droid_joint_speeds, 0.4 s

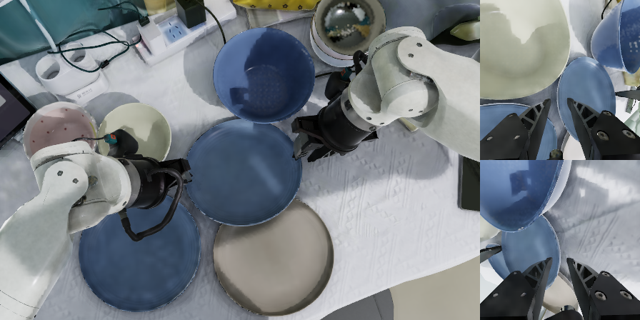R joints -61 -33 44 -100 156 44 -63, 340 -158 62, -4 48 -87, -30 -84 -45, 28. L joints 47 -45 -26 -97 -136 44 48, 378 51 52, 4 -52 -85, -5 -86 52, 29. Camera 169 25 965, 22 -9 -97, -36 -93 0

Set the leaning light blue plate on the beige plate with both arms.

[-0.01, -0.06, -0.02, 0.04, -0.07, -0.03, 0.02, 1.00, -0.06, -0.04, 0.14, 0.07, 0.05, -0.06, -0.11, 1.00]
